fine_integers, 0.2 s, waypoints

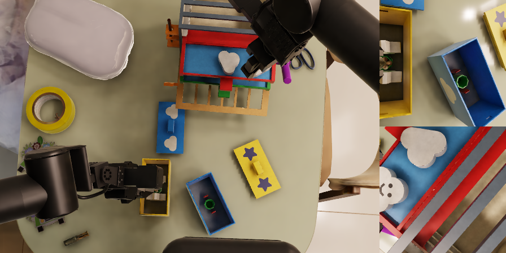R 522 -95 249, 7 -1 -100, 62 -78 5, 66. L 256 154 98, 1 -47 -88, -100 -2 0, 16. Camera 163 45 1168, 22 1 -97, 5 -100 0
52221,-9501,24895,29379,10220,998,6649,25614,15375,9830,19675,-19357,4904,1564

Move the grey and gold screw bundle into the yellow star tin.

52153,-9495,24818,29548,10145,937,6656,25667,15369,9847,19712,-19314,4898,0
